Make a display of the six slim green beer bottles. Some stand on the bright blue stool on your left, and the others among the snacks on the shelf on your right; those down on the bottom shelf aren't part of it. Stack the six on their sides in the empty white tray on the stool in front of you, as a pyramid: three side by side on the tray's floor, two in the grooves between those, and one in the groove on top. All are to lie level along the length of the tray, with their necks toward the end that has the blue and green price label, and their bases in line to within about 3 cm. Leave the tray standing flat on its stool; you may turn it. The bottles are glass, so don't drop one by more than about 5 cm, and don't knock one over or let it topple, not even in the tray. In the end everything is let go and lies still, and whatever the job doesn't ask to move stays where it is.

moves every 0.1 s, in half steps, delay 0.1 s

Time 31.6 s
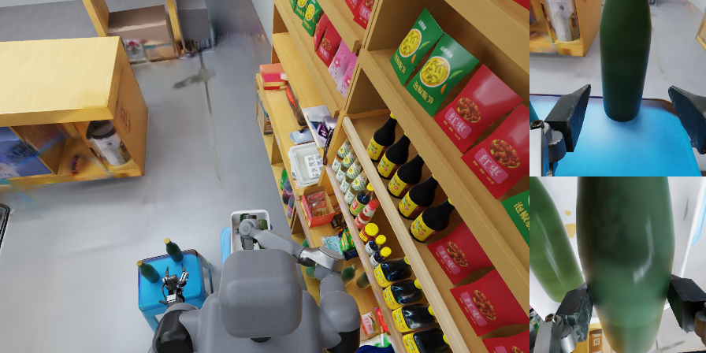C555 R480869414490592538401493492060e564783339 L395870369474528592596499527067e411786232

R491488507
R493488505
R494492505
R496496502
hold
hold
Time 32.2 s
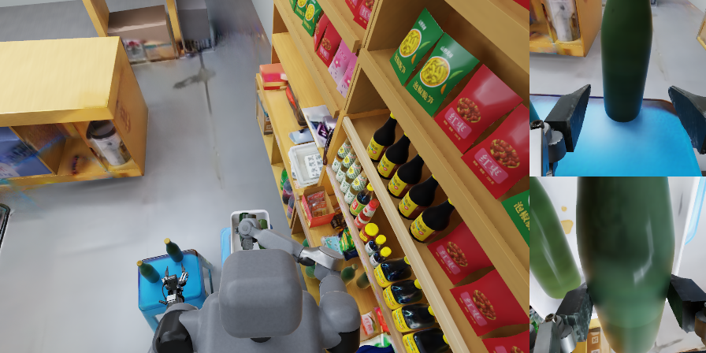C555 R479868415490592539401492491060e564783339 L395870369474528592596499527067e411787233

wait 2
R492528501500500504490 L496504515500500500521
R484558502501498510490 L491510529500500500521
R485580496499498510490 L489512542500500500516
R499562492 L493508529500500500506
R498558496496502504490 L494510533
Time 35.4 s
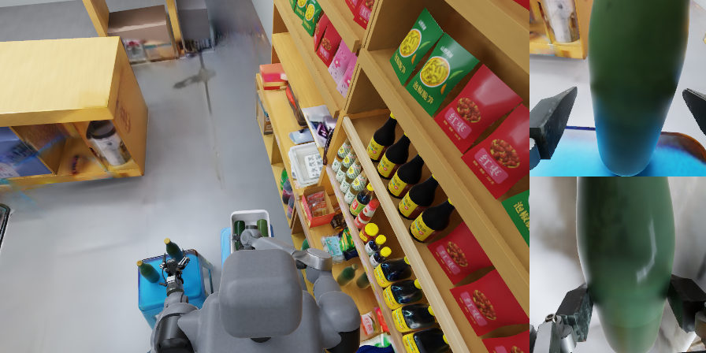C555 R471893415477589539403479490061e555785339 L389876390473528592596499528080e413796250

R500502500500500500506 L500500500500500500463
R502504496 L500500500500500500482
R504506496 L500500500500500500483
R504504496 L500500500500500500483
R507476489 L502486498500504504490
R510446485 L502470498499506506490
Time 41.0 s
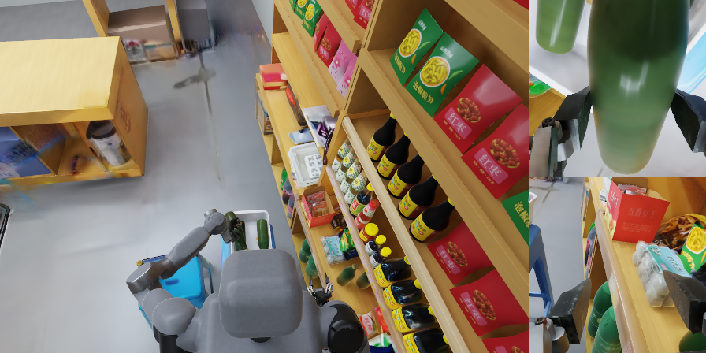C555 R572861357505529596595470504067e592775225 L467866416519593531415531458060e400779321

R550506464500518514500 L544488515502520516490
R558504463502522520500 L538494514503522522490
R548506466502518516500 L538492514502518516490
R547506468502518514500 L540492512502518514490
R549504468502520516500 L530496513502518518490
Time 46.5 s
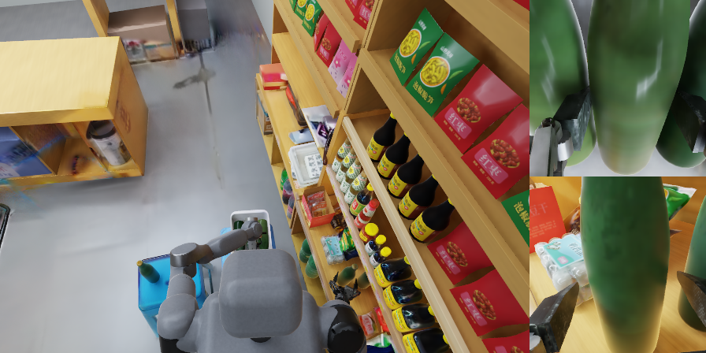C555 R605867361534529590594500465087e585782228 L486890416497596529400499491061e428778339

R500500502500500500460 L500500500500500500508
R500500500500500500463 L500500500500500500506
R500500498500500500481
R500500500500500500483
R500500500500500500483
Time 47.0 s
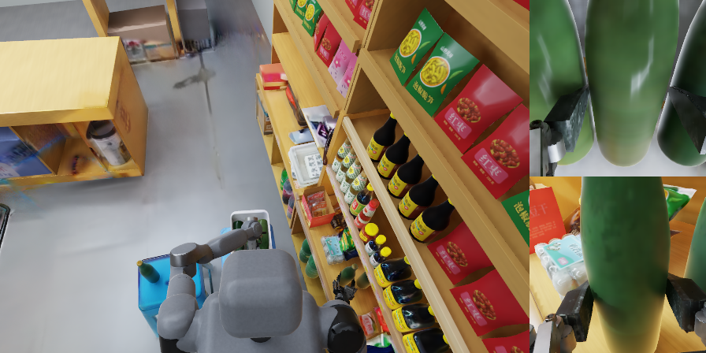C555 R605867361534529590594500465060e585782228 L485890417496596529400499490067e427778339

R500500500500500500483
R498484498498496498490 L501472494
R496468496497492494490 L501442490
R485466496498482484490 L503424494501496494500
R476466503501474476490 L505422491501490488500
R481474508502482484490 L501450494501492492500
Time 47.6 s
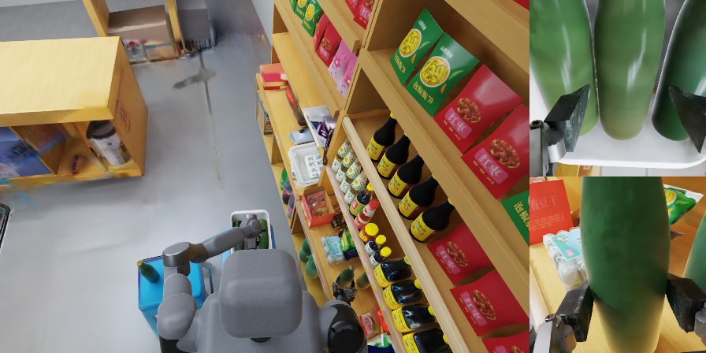C555 R602865359526530592596489476060e588778226 L485878414499596529401503486067e421776338

R471478507502482484490 L502470498500486486500
R453476509503474475490 L497480492499476478500
R437480509503468473490 L483482490497470474500
R435484509503470473490e504498502 L484484486497472474500
R431486512503472473490e502502504 L481484488497470474500
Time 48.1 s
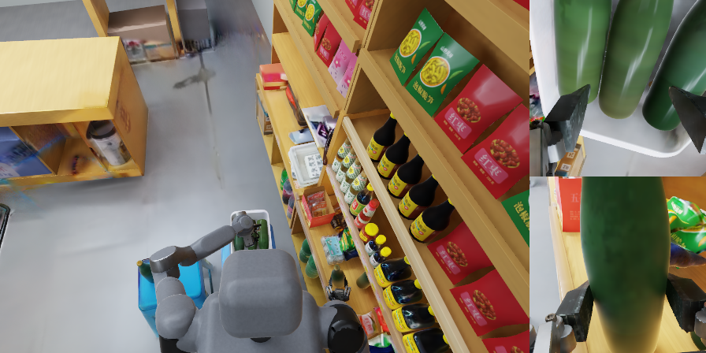C555 R589864358510527596595468499060e592776226 L484871413511595530408521467067e411776332

R429486516503472475490 L478486484497470474500
R458486517503484488490 L484492488498482486500
R458484523504484485490 L482494486496484486500
R434482526504476479490 L480490484496476480500
R440482523505480487490 L471496489498480486500
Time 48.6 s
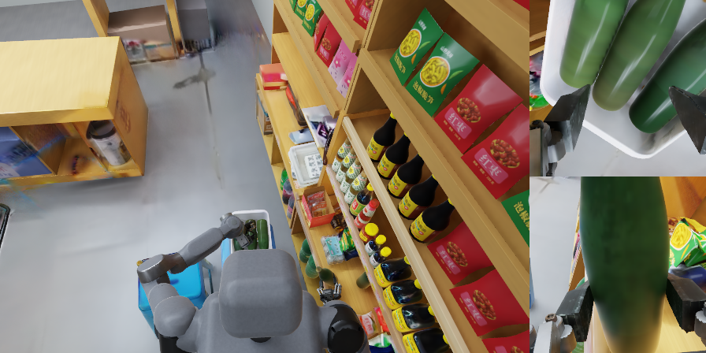C555 R579864360500528596587453514060e593776227 L481868411521593531420535450067e404778325

R430484524505478489490 L478498484498482486500
R421486527504474481490 L474496481496476480500
R449484528504482485490 L470500485496480486500
R449480532504482485490 L470500485497480488500
R440480539505476477490 L470498481496476482500
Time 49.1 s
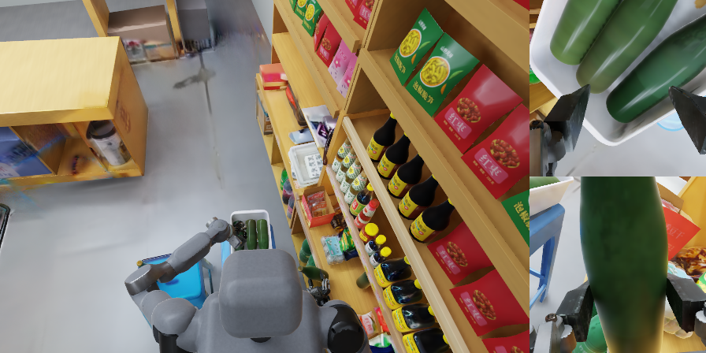C555 R563866363486530594573440531060e595779231 L475866409528589535439545435067e395779315

R448474536506480485490 L466502484496482486500
R448474542506482485490 L465506480496480486500
R441480545505478477490 L465502478496474480500
R450474540507482487490 L463508478497482488500
R451470544507482487490 L462510480497482488500
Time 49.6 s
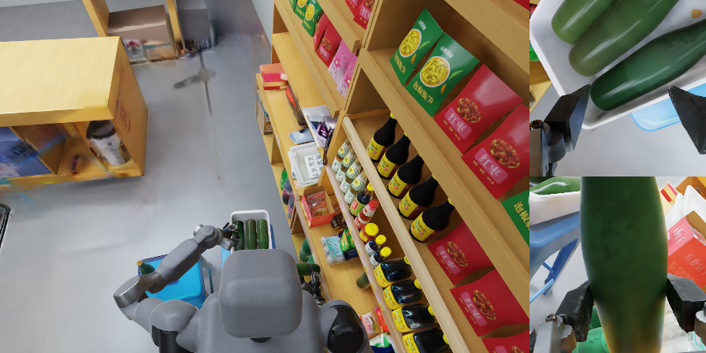C555 R550866369474533591556429542060e598781237 L465866405533586539459551424067e389779305

R445480549505476477490 L461508476498474480500
R453474544506482485490 L459512477497480488500
R453468550506484485490 L461514472497482488500
R446476553505478477490 L459508475498476480500
R453470546506482485490 L455516473495480489500
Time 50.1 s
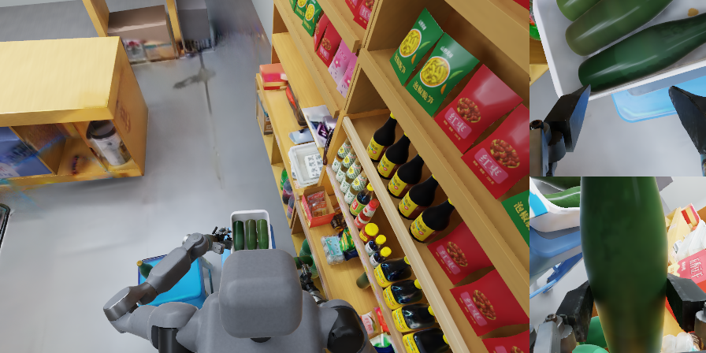C555 R538868375465541584532421552060e600784245 L457867401538580546483555418067e384778294

R456466553508482485490 L458516471496480486500
R448476556505476477490 L456510471498474480500
R459472549506484485490 L456520469495482489500
R460464555508484485490 L462518470496482486500
R450474556503476475490 L452516467500474480500
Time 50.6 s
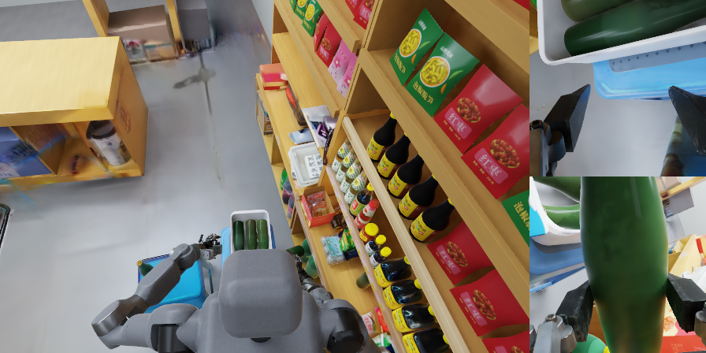C555 R530867384460547579510417555060e602788257 L448868396541575552506555416067e380775282

R441470569505472473490 L432528449498470480500
R442460577509474473490 L436528447496470478500
R464464554506484485490 L460520464497482488500e497496456
R465468548504484485490 L458518465497482488500e499496456
R460476551503478477490 L453514461500476480500
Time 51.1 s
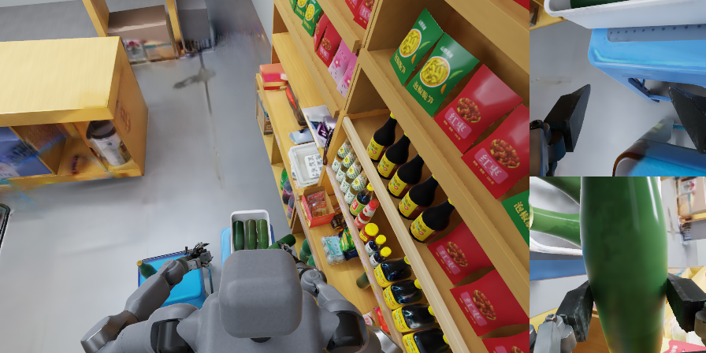C555 R520867393457558569481419556060e602791272 L436872388540568561534551421067e378772270

R465470548506484485490 L457520463499482488500
R466466552506484485490 L459520458497482490500
R461480549503478477490 L453512457500476482500
R465472544504484485490 L461516458499484488500
R467468548504486485490 L459518456497482488500
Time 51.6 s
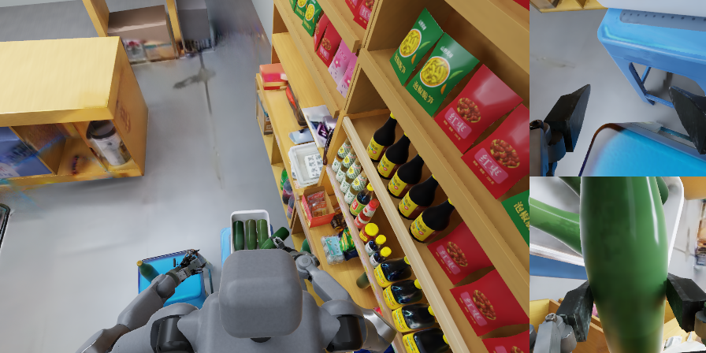C555 R513866402457566562458425551060e601793286 L425875379537564568554545429067e377770260

R465478544501480478490 L453508457500474482500
R465474542504484485490 L461516456499482488500
R467468546507484487490 L461516454499484488500
R468482540501478478490 L451504455502476484500
R472478535502484484490 L459512454499482488500
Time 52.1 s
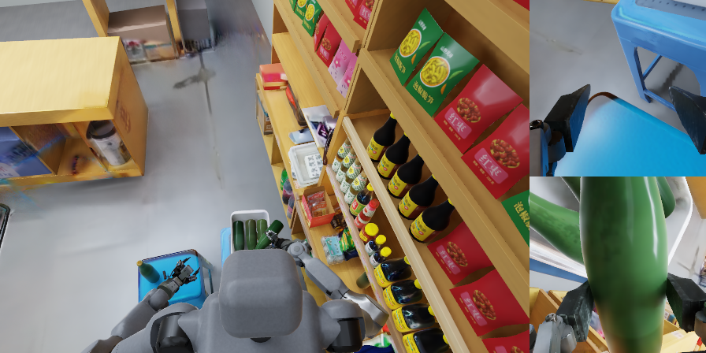C555 R508868407462576553436437544060e597793299 L415875371531556577573538443067e377766253

R467470542504484485490 L462512452499482488500
R468480536502478480490 L450502453500476484500
R472480533502484486490 L461508454499482488500
R472474535504484485490 L461504456499482488500
R473484531501480478490 L449496456502476484500
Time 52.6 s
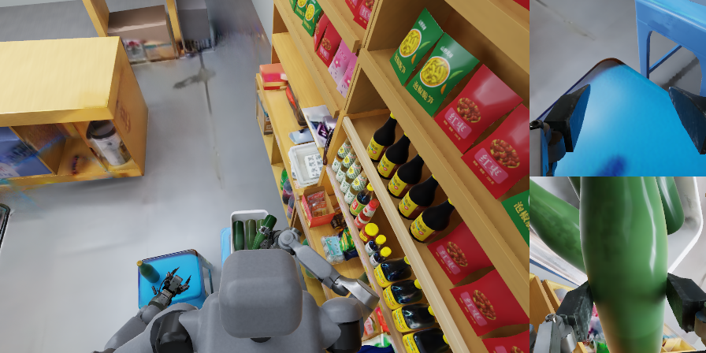C555 R503867412467582546421449534060e591791313 L406875362524552582586528457067e378763245

R473482527500484484490 L459504456501482490500
R469478530502482486490 L457502455499482490500
R475484527500480480490 L449492458502476484500
R477484525500484484490 L455496459501482488500e514492464
R475480527502482486490 L453496461501482490500e518494462
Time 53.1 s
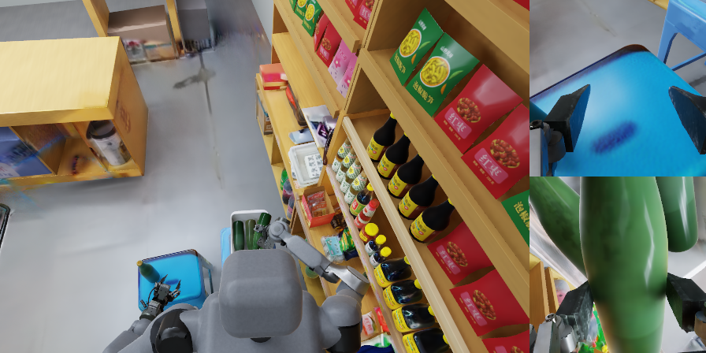C555 R498867415475589539409465521060e584789324 L394874352514549586595518474067e379759239

R478488523500480480490 L441488462503476488500
R480488522500484484490 L448494464501480490500
R476484523500482486490 L450494467501482490500
R484488520500480482490 L442488472503480488500e520498467
R486490520500482482490 L442488472503480490500e528502463
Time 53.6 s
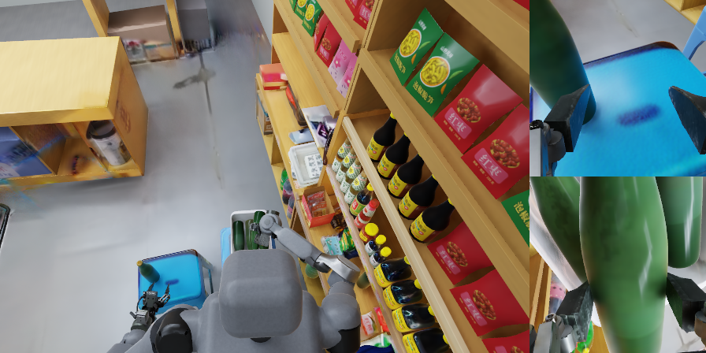C555 R496869416485593532402482506060e577785333 L381870346503545589599508493067e382757233

R484488518501486488490e483464548 L447492478503482492500
R488488516501490490490e493462545 L456494487501488494500
R496488519503490492490 L465494492502492496500
R498488518503492494490 L473496493500494496500e524510479
R493488513502494496490 L479498492500494496500e529514475
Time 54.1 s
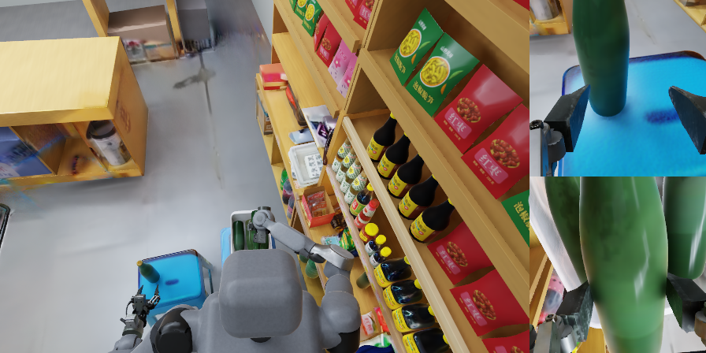C555 R495870417491595529400491496060e573780341 L371868344495544590600502505067e385758228

R489486511502496496490e495472529 L479496492502494498500
R491486513502496498490e498466532 L483498494500496498500
R496486517504494496490 L485498494500496498500
R500488518504496496490 L487498493e520510486
R495490513 L487498495500496498500e524514485
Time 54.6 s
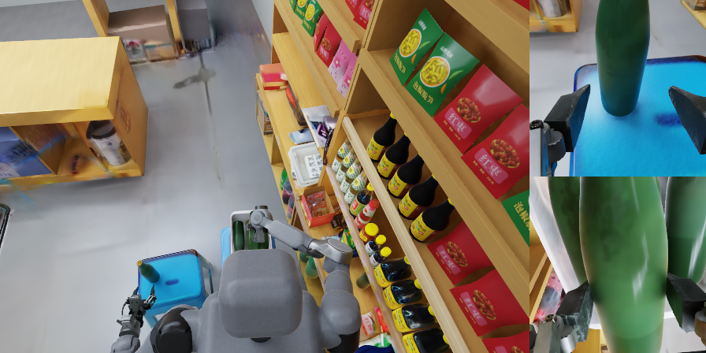C555 R494870417493596528400495492060e572776345 L367867343492543590600500509067e389760225

R491486511e498480516 L489500495
R493486511e500480516 L496500498
R498484514
R498484514
R495488509
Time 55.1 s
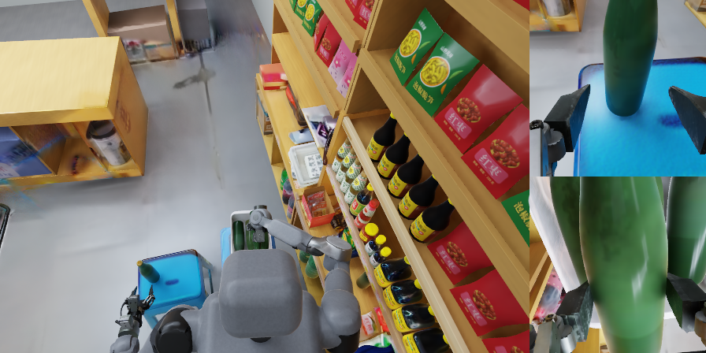C555 R494870418493596529400496492060e571774346 L365867343490543590599499511067e391761224

R496492504
hold
hold
hold
hold
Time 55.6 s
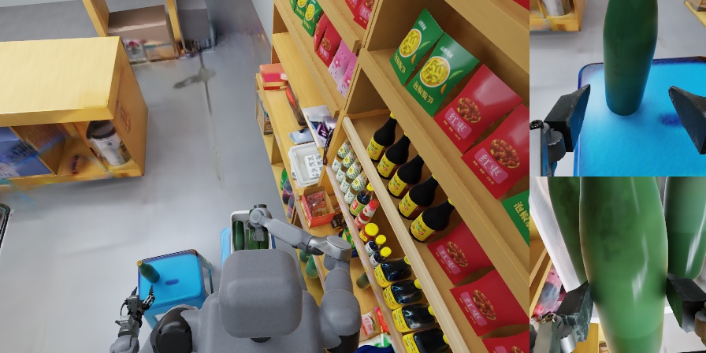C555 R493869419493595529400495492060e571774347 L365867342491543590599499511067e391762225

R502516500496500498490 L499512526502502500521
R502530498 L498522553506504501521
R504534496496498498490 L497522561506504501516
R501530494494498499490e489488511 L496522549504502502505
R503528494e490484515 L495520541e519544526
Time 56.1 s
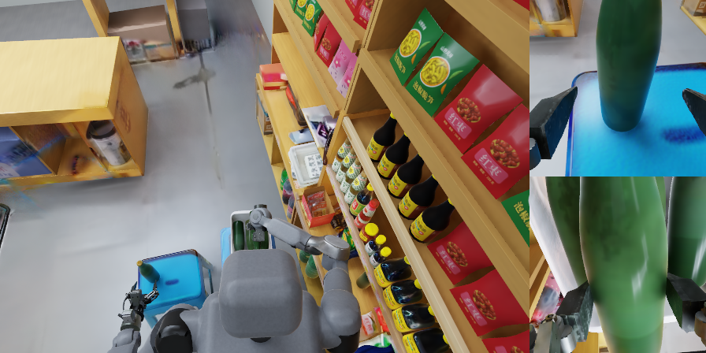C555 R493874418493596525401495491060e569773347 L365871352492540591600499509088e392769230

R504518504 L496516535e523540522
R504514504498500498490 L491508531504500500500
R500514500 L493506525
R498512498 L496508519
R498510498e495486511 L500508516
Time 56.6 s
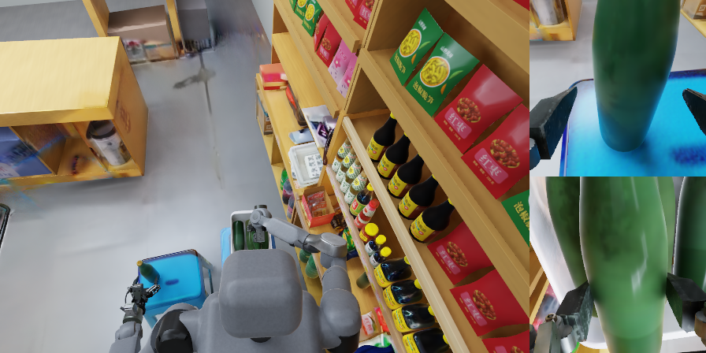C555 R494877418494597524400496491060e568771349 L364874358493539592600499508088e395776235

R500510498e495484513 L500506516
R504508500 L500506516502502502500
R502508502498500498490 L500506516e516522512
R500508500 L499506510e515518506
L495500507
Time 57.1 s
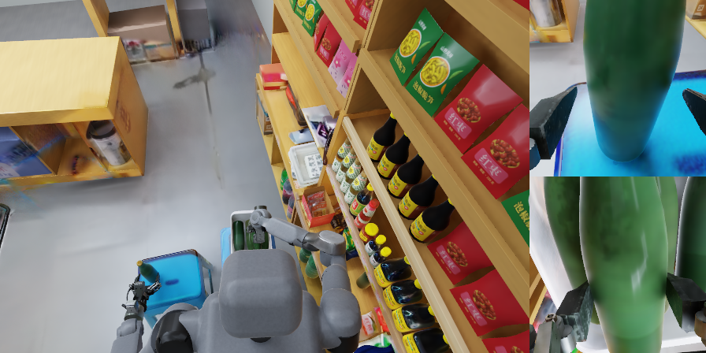C555 R494879418494597523400496491060e567770351 L365876362494538592600499507088e396779237

L496498504
hold
hold
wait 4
R500500498500500500514 L500498500500500500460
R500500498500500500511 L500500500500500500460
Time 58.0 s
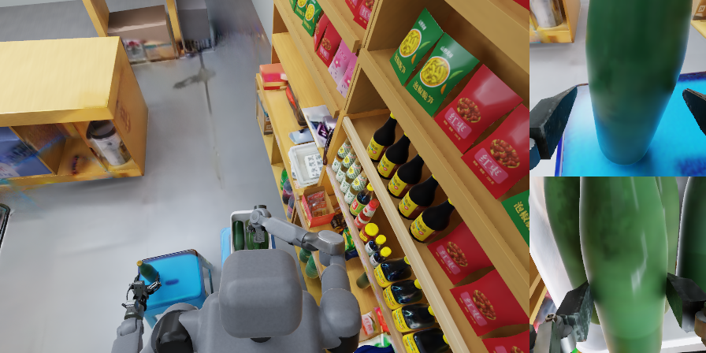C555 R494879418494597523400496491060e566770351 L364876362494538592600500507079e397780238

R500502498500500500509 L498500498500500500463
R502504496 L500502498500500500482
R504504496 L502502498500500500484
R504504496 L500502498500500500484
R504504496 L500502498500500500483
R505474493 L500486498
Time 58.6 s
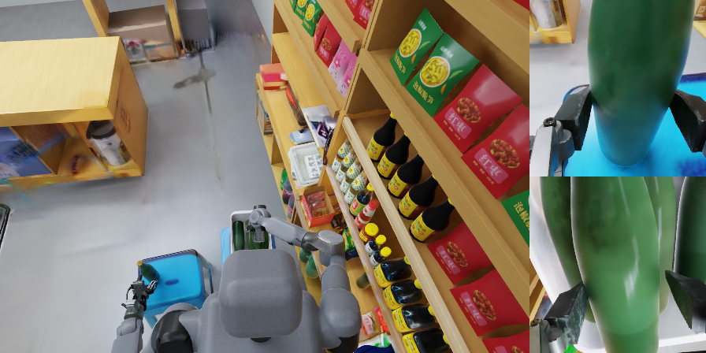C555 R494879418494597523400496491069e567770351 L364875362494537593600500507060e397779237

R505442491 L500472500
R502436502506512503500 L502472502499506506490
R501448506515522506500 L503470510502510514490
R502472500515530506500 L504472518502512518490
R502486498515534506500e514516484 L512476517502514518490
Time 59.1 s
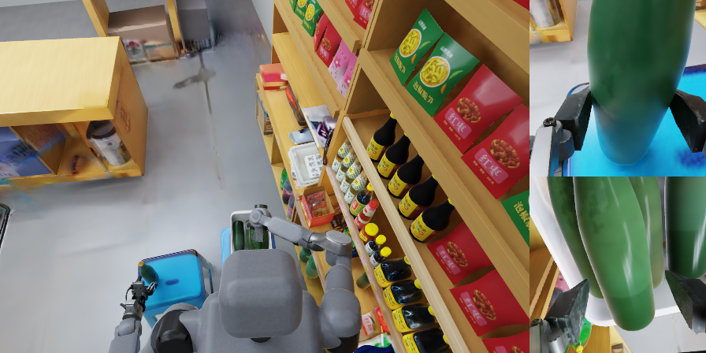C555 R494868417495595531400493506069e573770349 L365874360496541591600507502060e395776235

R500490502515534510500 L517476522502516516490
R502492504515534510500 L519476524504516516490e496500502
R509496505514534513500 L524476530504516516490e500502504
R505496506514534515500 L524474533504516516490
R511498507512534519500 L525472539506516515490
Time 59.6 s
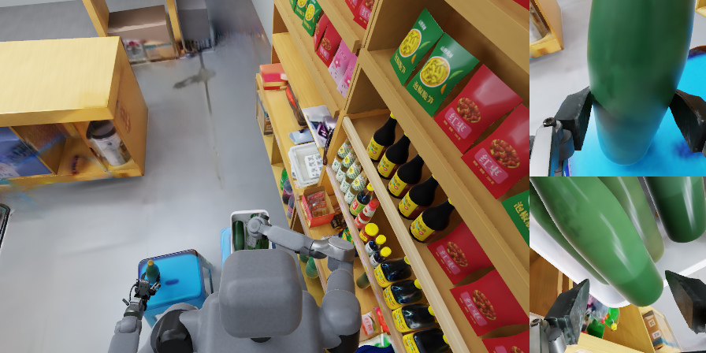C555 R495865420498589545408480535069e575775344 L371874362503543590597521486060e393775236

R511500507512532519500 L527474541506518515490
R519500510512530521500 L533478541504518516490
R519502506511530523500 L533474543504518516490
R529502505511530525500 L535474546506520515490
R529502505511528525500 L537476546506522515490
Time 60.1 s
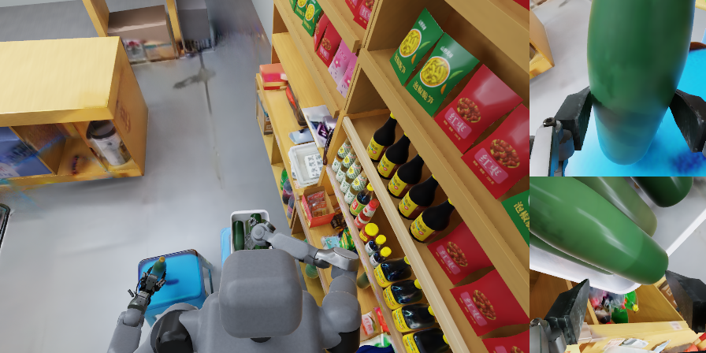C555 R497865422494582556428458554069e580782335 L379873368512546588589534470060e390774240

R536504500511528527500 L537476546506520515490
R538502498511526529500 L537476546504520516490
R545504491509526529500e533542416 L542476548504522514490
R549502490509526529500e525546405 L542476550506522513490e495508525
R554504484509526529500 L544478547506522515490e497510525
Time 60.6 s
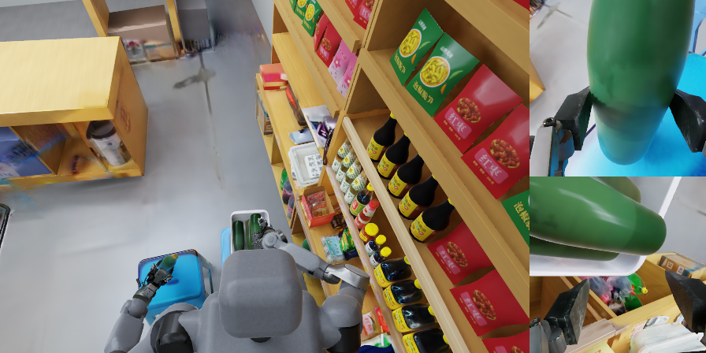C555 R505863422487573567455436562069e588789319 L388873375522549584576546453060e387775245

R560504483509524529500 L544478547506522515490
R564502479511524529500 L546476547506522515490
R568502476511524529500e513530386 L544474549506522515490
R569504470511524529500e504528377 L546476549506524515490
R573504468510526531500 L546476547504524516490
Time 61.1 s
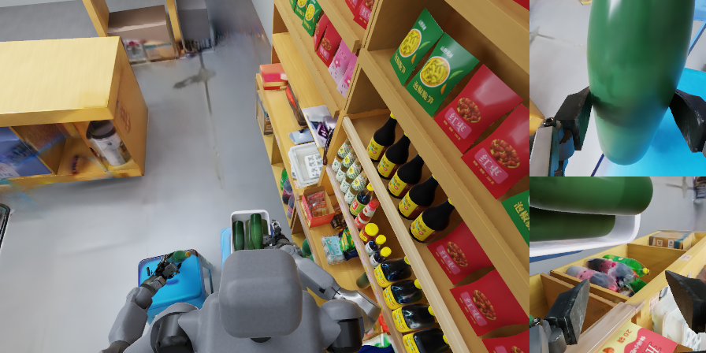C555 R519862419484560578487420559069e593795296 L399873382531553579557556439060e386776251

R572502464510524531500 L546474547504522516490
R574498463511524529500 L546474547506524515490
R551504474506514515500e488506427 L532474537507514509490
R547504472506514513500e482506428 L528474535507514509490
R557494469511520523500 L534478534506518513490
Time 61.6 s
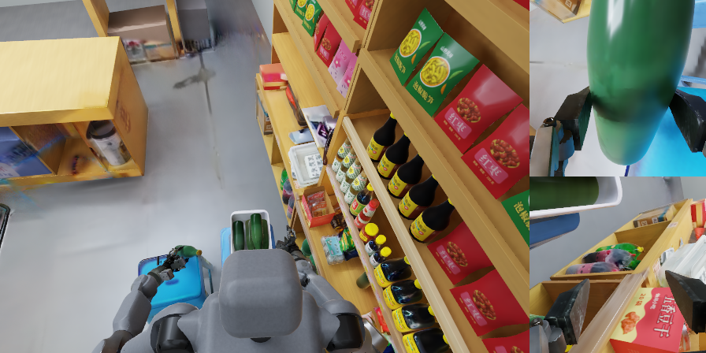C555 R533860412485549586514415551069e593797274 L407873387537558573538562431060e384777258

R549504468506516517500 L530476535505514509490
R551506468506516515500 L530472537505516509490
R553494470511520523500 L534476536506520515490
R549504468506516517500 L532474535507514511490
R548506466506516515500 L534472536507514509490
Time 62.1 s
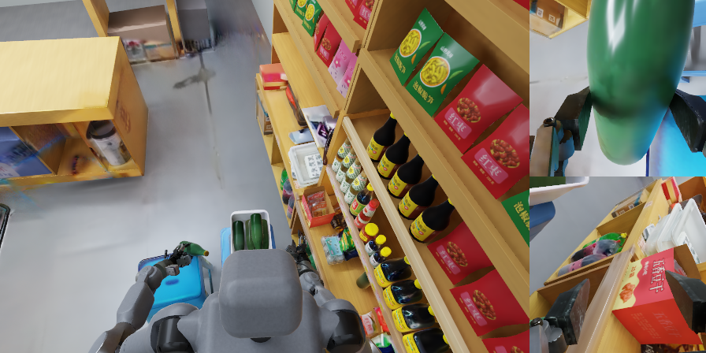C555 R545860405491541591536416541069e591796260 L414872392540562567520566427060e383778264

R558498463508520519500 L538478534504520514490
R548506464506516515500 L534474532505516509490
R548506464506518515500 L534470536507516509490
R556500461508522521500 L538476534506520515490
R546506465506516515500 L534474532505516511490
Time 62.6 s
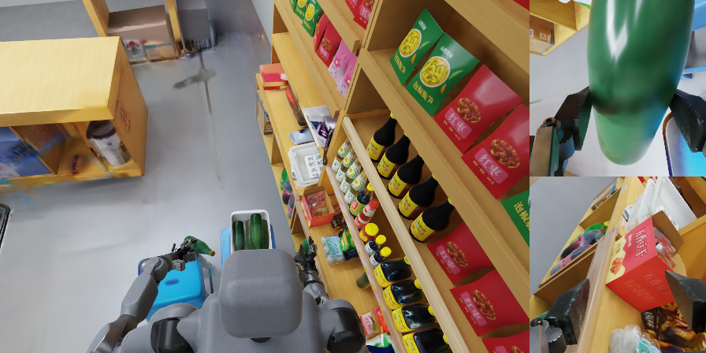C555 R558857397500532595556422526069e587794249 L421872395541569560499566425060e383778269

R548508462506518513500 L538470536507516509490
R556502459508522519500 L538476534506520515490
R542508463506518515500 L538474530505516511490
R546508463506518515500 L540470534507516511490
R552504458508524521500e489490473 L542474533508520515490
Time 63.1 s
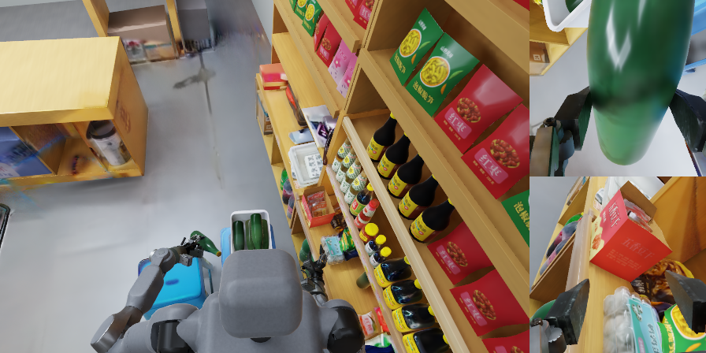C555 R569857389511526596570429511069e583792241 L428871399541573555480566427060e383779276

R542508463506518513500e500490482 L538474530507516509490
R536510464506516513500 L542472531507518511490
R547506456508522519500 L542478531506522519490
R538508463504518514500 L539474528505516509490
R536508464506518513500e501492488 L546468531507518509490
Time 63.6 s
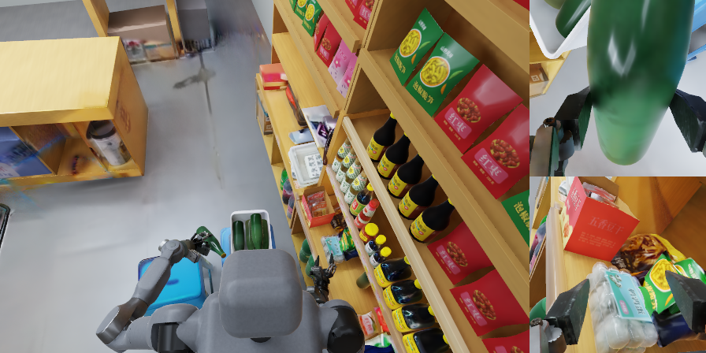C555 R580858379524523594580440494069e580790235 L437870403539578549460563433060e385781284

R547504456510526521500e503492490 L544476531506522519490
R548512446509528523500 L560474535506526521490
R546512446509528523500 L569470538508528521490
R548510448511530523500 L563472537508528521490
R550512448510530521500e501494494 L564474535506528521490
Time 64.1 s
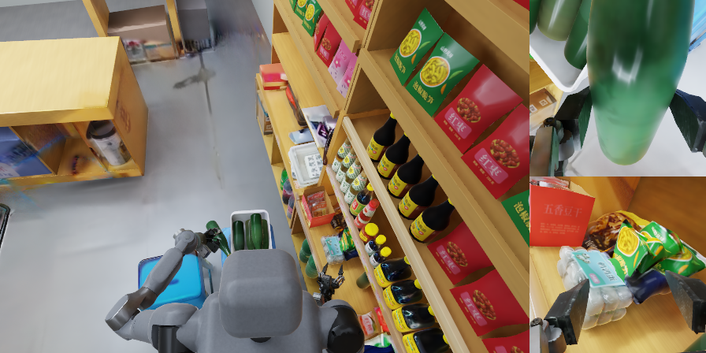C555 R592858368543520588585459467069e576788231 L447869407532585543434552446060e389783294

R546512448508530521500e514494498 L565474537507528523490
R539510453508526521500 L567476537507528523490
R539508453512528521500 L566480535507528523490
R543506451512530521500e504496496 L566482533507528525490
R541508453510528521500e518494500 L562482531507526523490
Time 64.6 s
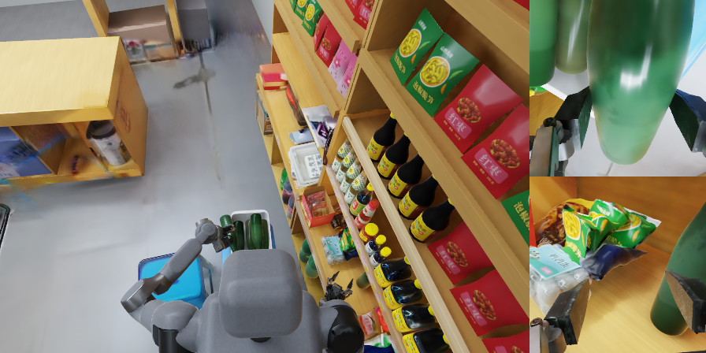C555 R605861355562523575578481441069e575787230 L461868413521590538412534467060e397784307

R531502468510520515500 L556484528506522517490
R525502475507516511500 L543486523506518515490e518484550
R514502484505510507500e521496506 L522486518505510507490e502480536
R513498486505508506500e529496507 L520484518505508506490
R511498493505506506500 L520486518505508507490
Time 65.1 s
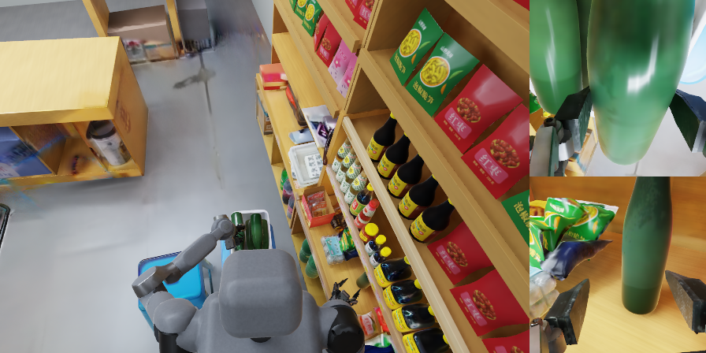C555 R611862348569525568571492430069e577786229 L470868415516591537405524480060e402783317

R513498490505508506500 L526486517505510507490
R513498490503508506500 L526486515505508506490
R513500488503506506500e517496504 L516486516505506506490e503482530
R511500491504506504500e519496506 L518486516503506506490e502478532
R509500491502506504500 L518484518505508506490
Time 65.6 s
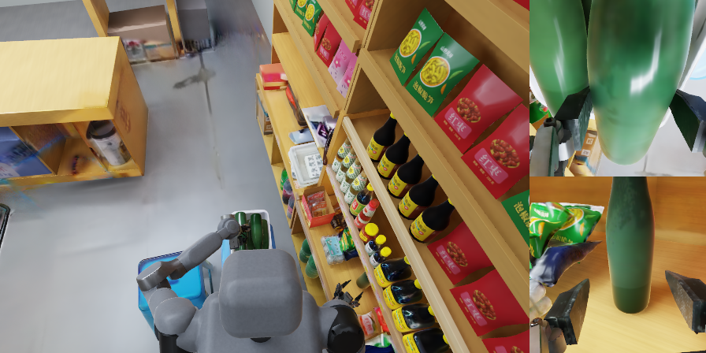C555 R614861345572526564567498425069e580786230 L474868416512592537403518487060e405782321

R507502493502504504500 L516484518504506504490
R506498497 L512486513
L508486513
L503486512
L505486511
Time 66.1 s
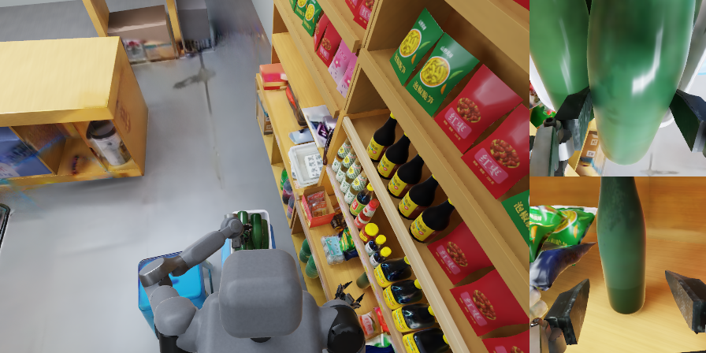C555 R615861344573527563565500424069e581785230 L476868417511592537402515490060e406781324

L505484511
L505484511
L505486509
L503492508
L502496504
L502498502
hold
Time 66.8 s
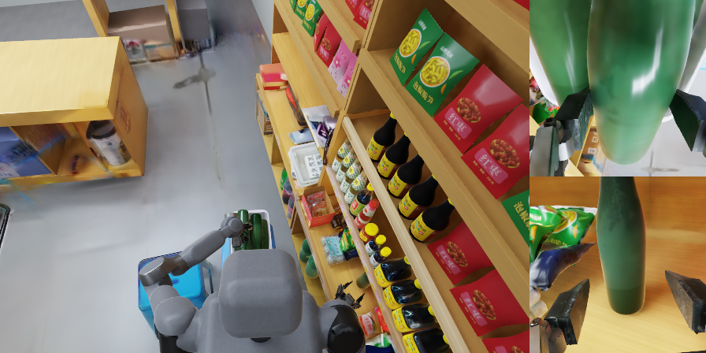C555 R615862344573527563565500424069e582786231 L476866418511592538402516490060e406781324

R520508520498502502518 L502516502
R543518537498504502518 L504532502
R548510547500504500514 L500540496
R539510538500502500505 L497540490
R532510531 L497536492500498502490
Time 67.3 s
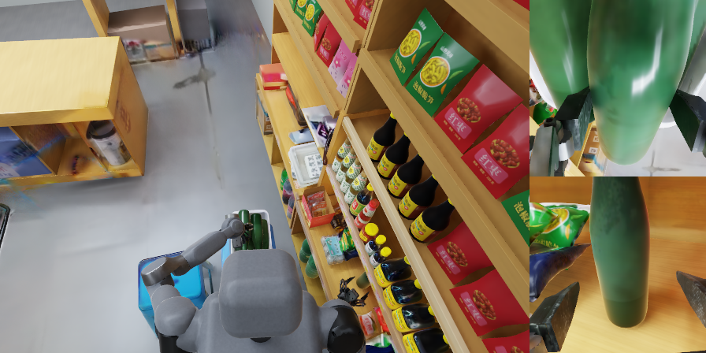C555 R623865351574529561563500422087e584788235 L477871419511591539402516490060e408781325

R529510525500502500500 L499530492e501496506
R523508522 L501526490e499494506
R516506520 L498520496
R514504515 L494514503
R514504513 L498512498
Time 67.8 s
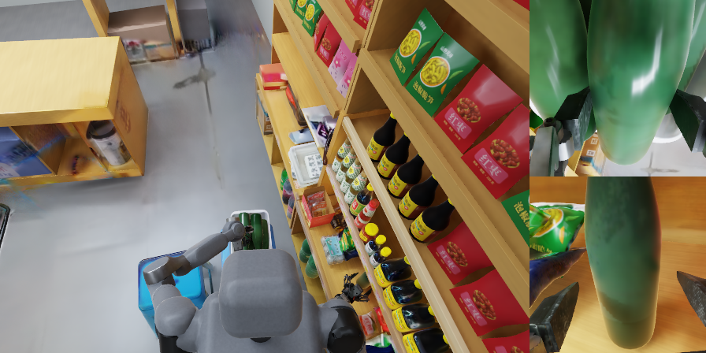C555 R628867355575529560562500422087e585790240 L477876418511591540402516490060e409781325

R511504511498502500500 L500512496
R511504511 L500512496
R512502513 L500514496
R509502509 L497514494
R503500506 L497510494
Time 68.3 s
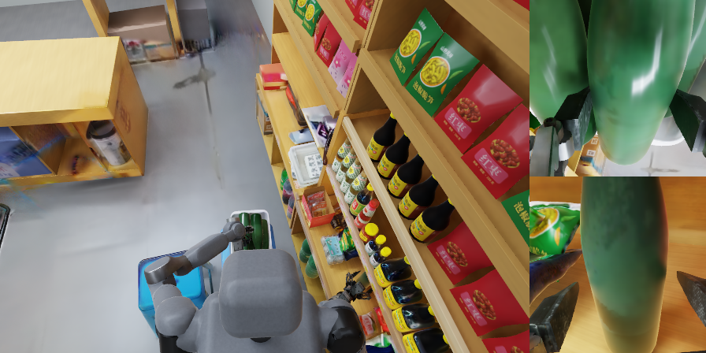C555 R631868357575529559562500421087e586791242 L477877419511591540402516490060e410782326

L499508494
L499508494
L499508494
L497508492
L499506494
L500504496
hold
